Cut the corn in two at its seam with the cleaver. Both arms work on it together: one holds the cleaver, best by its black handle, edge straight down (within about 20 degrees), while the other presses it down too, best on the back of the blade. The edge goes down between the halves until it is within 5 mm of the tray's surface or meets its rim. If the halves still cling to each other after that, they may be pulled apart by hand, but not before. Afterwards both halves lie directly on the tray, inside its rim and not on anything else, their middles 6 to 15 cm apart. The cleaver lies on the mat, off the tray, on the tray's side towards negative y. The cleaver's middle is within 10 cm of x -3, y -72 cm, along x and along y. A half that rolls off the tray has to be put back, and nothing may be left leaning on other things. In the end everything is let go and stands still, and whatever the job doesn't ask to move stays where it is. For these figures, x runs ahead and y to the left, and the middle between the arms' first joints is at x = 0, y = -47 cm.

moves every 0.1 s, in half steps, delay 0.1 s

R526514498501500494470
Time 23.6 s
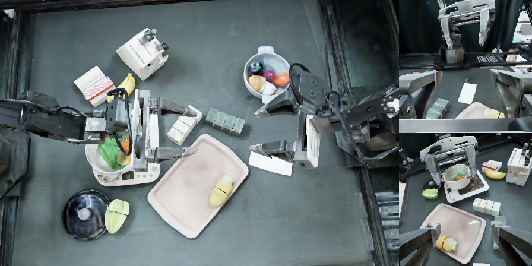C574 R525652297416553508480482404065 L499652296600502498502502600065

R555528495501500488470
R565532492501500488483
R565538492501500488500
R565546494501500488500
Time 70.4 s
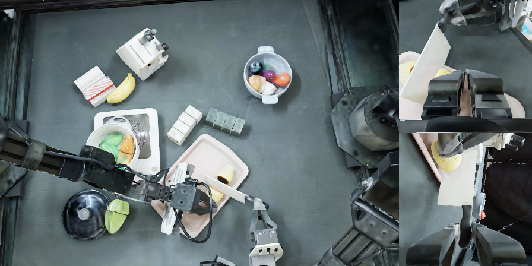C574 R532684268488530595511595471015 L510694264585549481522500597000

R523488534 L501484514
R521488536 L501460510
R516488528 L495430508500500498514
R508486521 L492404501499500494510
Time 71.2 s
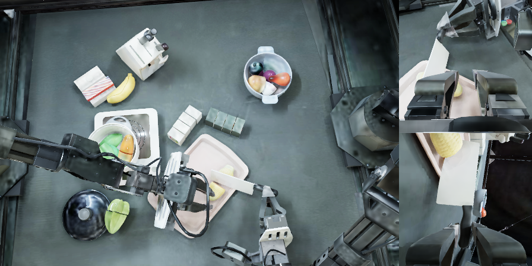C574 R537685274488531594513595470015 L506680267585550482521500598022

R497482506 L466438497
R496478504 L468450497500500496520
R494474501 L464462497500502498520
R494472499 L465464493498502498511
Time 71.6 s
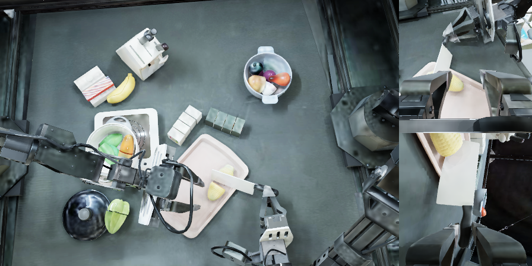C574 R537685274489531594513595470015 L500671269585550483520499598042

R492472499 L469468491
R490472497 L475474492
R488474495497500506490 L479476490
R488474495497500506490 L481478488
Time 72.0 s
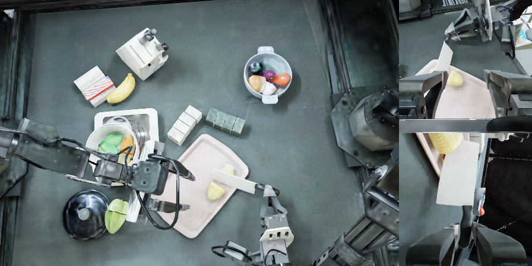C574 R537684275490530595514595471015 L496668270585550483519500598048

R488474495497500506490 L481482488
R488472495497502506490 L481482486
R488472495497502508490 L481480486
R488474495497500508490 L487484485
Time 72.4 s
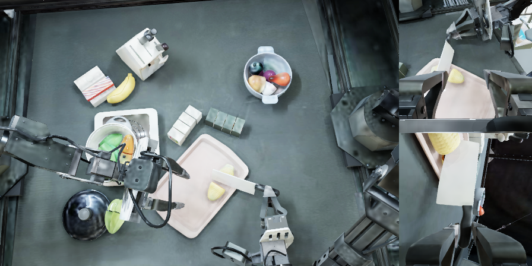C574 R537683274490531595515595471015 L493666270585550483519500598048

R488476497497500506490 L491490485
R490476499499500506490 L493492485
R488478499499500506490 L495492484
R490478499497502506490 L495490484
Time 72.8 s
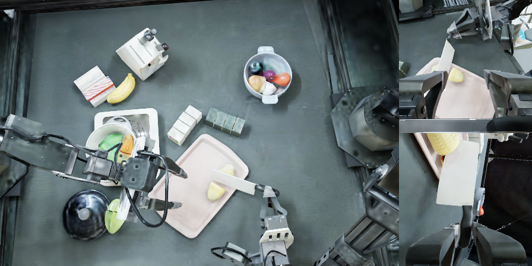C574 R537682274489531595515595471015 L492665270585550484519500598048

R492482497 L495490484
R494490499 L497492488
R496494502 L499496494
R496498502
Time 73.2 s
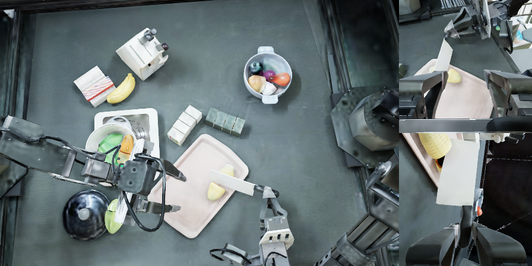C574 R536680273489531594512595470015 L492664269585549482520500598048

hold
hold
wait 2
R501510492506508499490
R499520486512518495490
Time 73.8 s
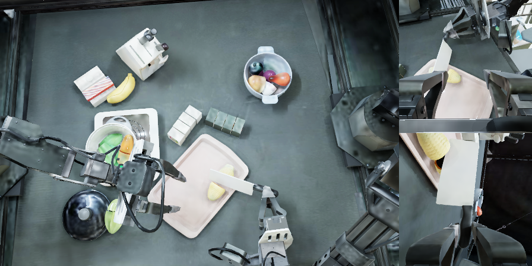C574 R536680273490532594512595470015 L492664269585549482521500598048

R496526482515520493490
R492526481515518491490
R486520479511510493490
R480516476506504497490
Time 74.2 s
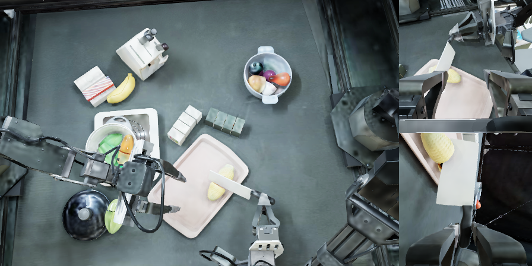C574 R534682269500526597511596474015 L492664268585549482521500598048

R476512472
R474510472
R478510476
R480510480
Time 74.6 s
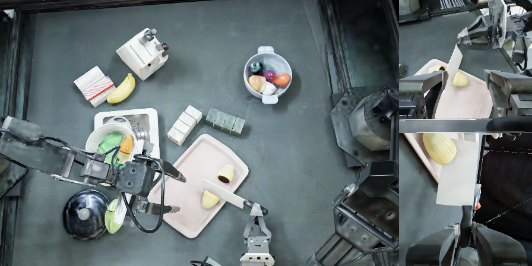C574 R530682264501525597511596475015 L492664268585549482521500598048

R489510489
R496506498
R509496515500496500490
R520488528498492500490
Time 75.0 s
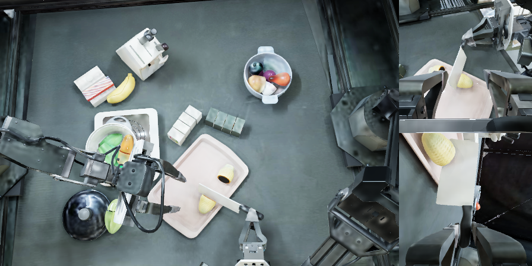C574 R528682262501525597511596475015 L492664268585549482521500598048

R518486524496492502490
R511490509
R508498503
R508502501
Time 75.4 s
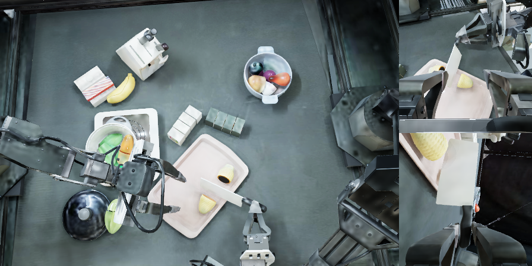C574 R529680266498527596512596474015 L492664268585549482521500598048

R506502499
R506500499
R506498497
R504500498
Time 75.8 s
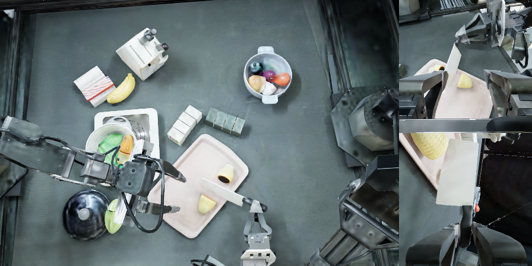C574 R530680266498527596512596474015 L492664268585549482521500598048

hold
hold
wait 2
R500474500
R500448500
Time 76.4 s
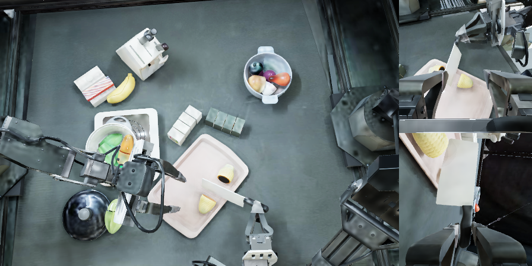C574 R530680266498527596512596474015 L492664268585549482521500598048

R504444502488500505490
R505452507473498512490
R515466513464498517490
R524474518460498518490
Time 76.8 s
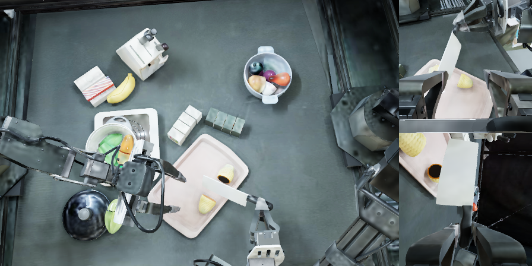C574 R531671267496536593507593464015 L492664268585549482521500598048

R534484525460498516490
R541492530460496516490
R547502534462496517490
R553508537463496515490
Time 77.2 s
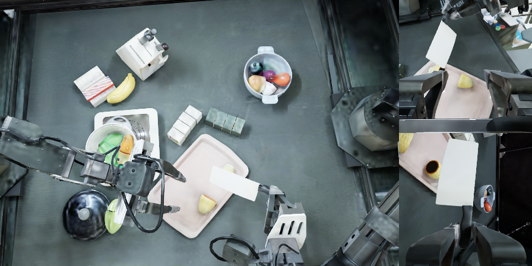C574 R538667272489557581497582442015 L492664268585549482521500598048

R556516541461496514490
R558522543463496515490
R558530543463496515490
R558538543463496515490
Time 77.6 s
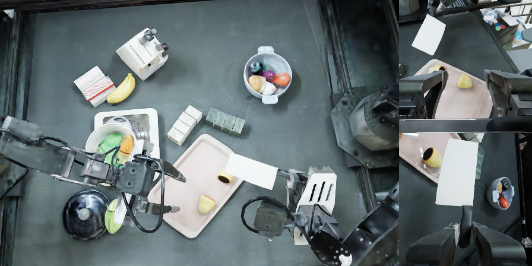C574 R548669280480574565489564424015 L492664268585549482521500598048

R558546541463496515490
R558552541465496515490
R536538525479496508490
R534544523479496506490
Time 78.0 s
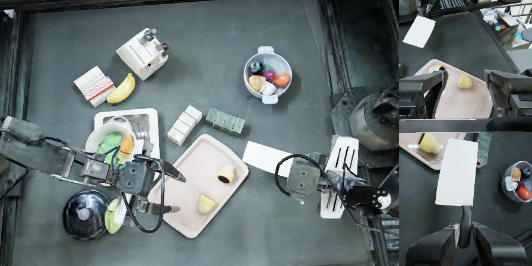C574 R557675288470584545484542411015 L492664268585549482521500598048

R538556528475496510490
R540568528467494513490
R534570523469494513490
R521554516481494508490
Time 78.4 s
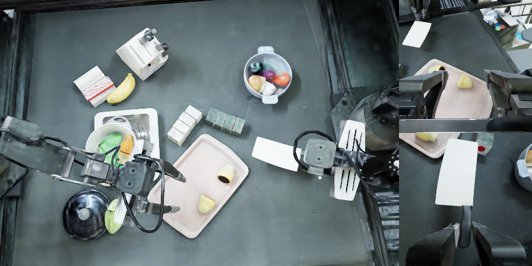C574 R564683293462588528481522404015 L492664268585549482521500598048

R513550509492494503490
R509550509496496500490
R509550507498496498490
R509544509500496498490
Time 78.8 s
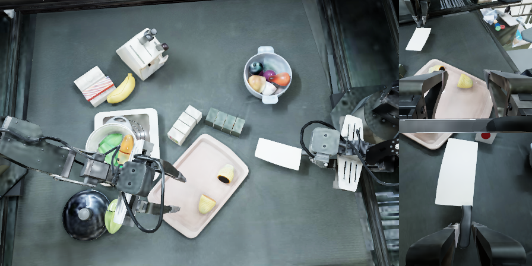C574 R566690294457589518482511402015 L492664268585549482521500598048

R509538509
R507534509504498496490
R507532509504498496490
R505524509506498497490
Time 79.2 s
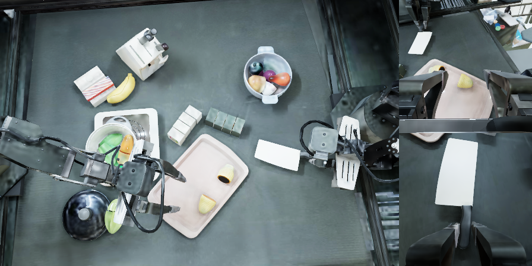C574 R566695294455588514481506402015 L492664268585549482521500598048

R505524509509498495490
R507526509509496495490
R507528509509496495490
R507524507509498495490
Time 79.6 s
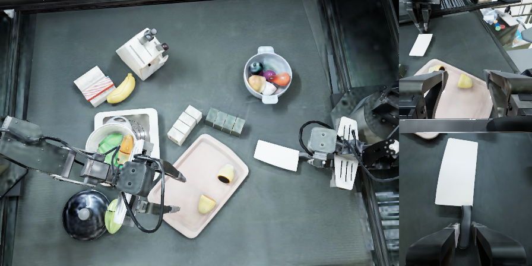C574 R566697294455588514481506402015 L492664268585549482521500598048

R507518507509498493490
R507514507509498493490
R505512509509498495490
R505512509507498495490
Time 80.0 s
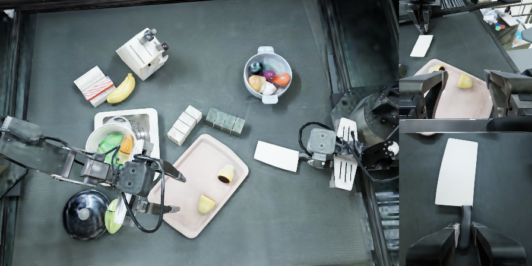C574 R566699294455588514481506402015 L492664268585549482521500598048

R505512509507498495490
R503510506506498497490
R503506506
R502504502
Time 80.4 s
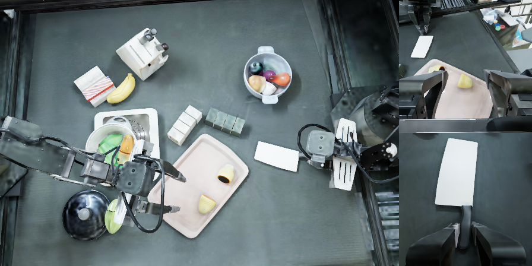C574 R567700295456589516483509402015 L492664268585549482521500598048

hold
hold
hold
hold
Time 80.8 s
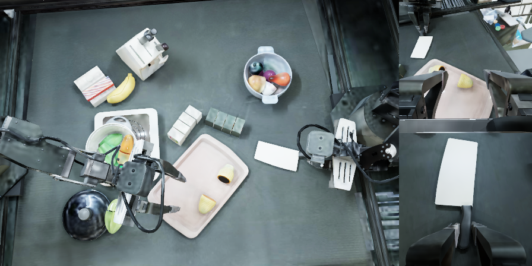C574 R567700295457589517483510402015 L492664268585549482521500598048

R500500500500500500525
R500500500500500498525
R500500500500500498519
hold
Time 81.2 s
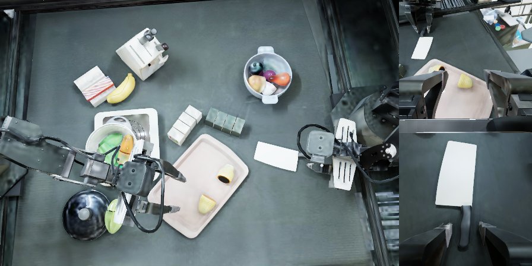C574 R567700295457589517483510402035 L492664268585549482521500598048

hold
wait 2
R500482496
R502466496
R505430492
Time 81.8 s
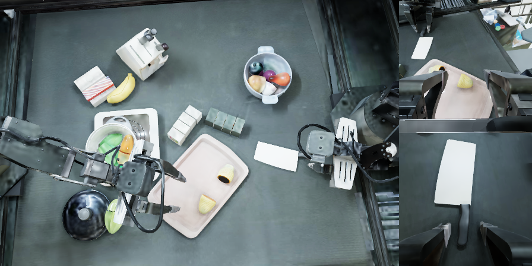C574 R568699296458589517484511402038 L492664268585549482521500598048

R505400484
R510380483
R514372483
R509412487
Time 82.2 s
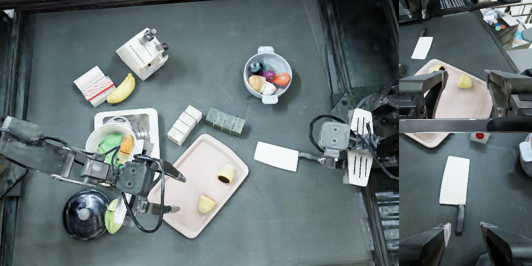C574 R569683296458589518483512402038 L492664268585549482521500598048

R505454488
R499480490
R497486488
R495488489
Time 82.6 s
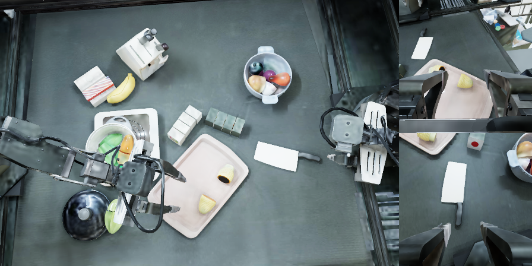C574 R571676295459589518482512402038 L492664268585549482521500598048

R495488488
R497492492
R498494496
R498498498
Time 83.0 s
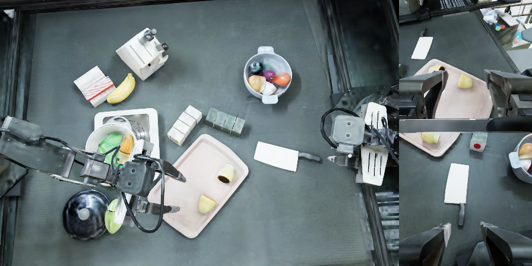C574 R571675294458589517483510402038 L492664268585549482521500598048

hold
hold
hold
hold
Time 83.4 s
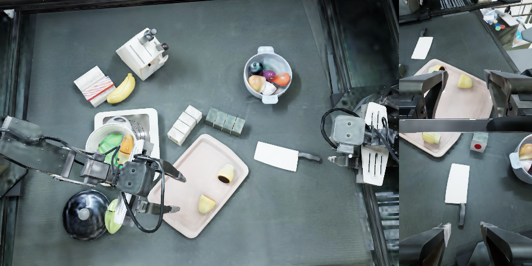C574 R570675294458589517483510402038 L492664268585549482521500598048

hold
hold
hold
hold
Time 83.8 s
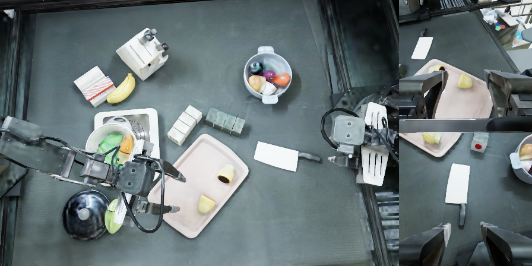C574 R570675294458589516483510402038 L492664268585549482521500598048

hold
hold
hold
hold
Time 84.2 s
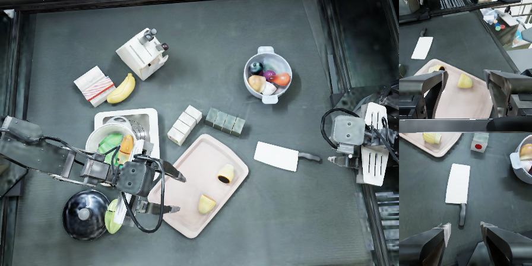C574 R570675294458589516483510402038 L492664268585549482521500598048

done
